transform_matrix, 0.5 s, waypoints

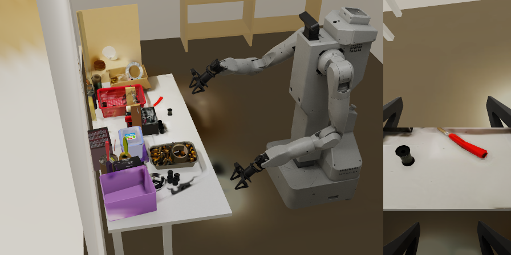R 740 -184 93, 74 1 -67, 1 -100 0, 64. L 591 273 -312, 78 4 -62, -3 -99 -11, 89. Base. Camera 1333 2249 1708, -19 -77 -61, -97 24 0
right matrix: 0.668 0.010 0.744 0.740 0.004 -1.000 0.010 -0.184 0.744 -0.004 -0.668 0.093; gripper: 0.064
left matrix: 0.622 -0.034 0.782 0.591 -0.108 -0.993 0.042 0.273 0.775 -0.111 -0.622 -0.312; gripper: 0.089
base: 0.000 0.000 0.000

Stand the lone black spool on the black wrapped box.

left matrix: 0.623 -0.033 0.781 0.591 -0.107 -0.993 0.043 0.273 0.774 -0.111 -0.623 -0.312
base: 0.024 0.001 0.037
